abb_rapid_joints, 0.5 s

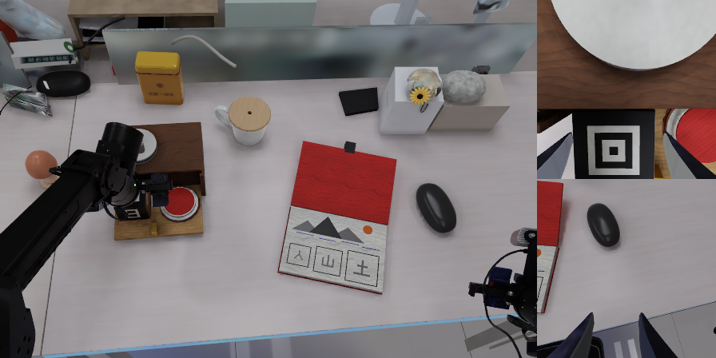R joints -38 55 51 -49 -18 -22, 233 -430 170, 63 -14 -77, -21 -98 0, 39. L joints -13 117 93 -46 -6 -18, 455 198 60, 34 2 -94, 5 -100 0, 80. Camera 30 15 865, 49 -9 -86, -7 -100 7
T_ROB_R: MoveAbsJ [-38.0,55.0,51.2,-49.0,-18.2,-21.5], vmax, fine, tool0;
T_ROB_R: g_MoveTo 39.2;
T_ROB_L: MoveAbsJ [-13.0,116.5,92.9,-46.2,-6.3,-17.9], vmax, fine, tool0;
T_ROB_L: g_MoveTo 80.2;

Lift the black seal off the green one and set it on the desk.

T_ROB_R: g_MoveTo 40.2;
T_ROB_L: MoveAbsJ [-12.9,117.3,91.2,-43.9,-6.1,-17.5], vmax, fine, tool0;
